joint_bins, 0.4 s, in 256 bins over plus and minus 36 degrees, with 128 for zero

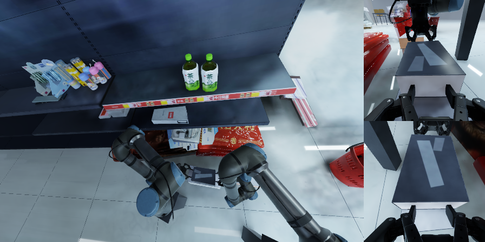R joints -41 -182 -110 46 121 -49, 299 47 231, -16 62 -77, 97 25 1, 61. L joints -21 -184 -116 -34 63 169, 253 258 223, 12 -93 -35, -99 -12 -2, 61. Camera 121 39 1493, 42 35 -84, 38 -90 -19

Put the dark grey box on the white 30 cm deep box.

128 126 130 128 128 128 175 128 126 130 127 128 128 173
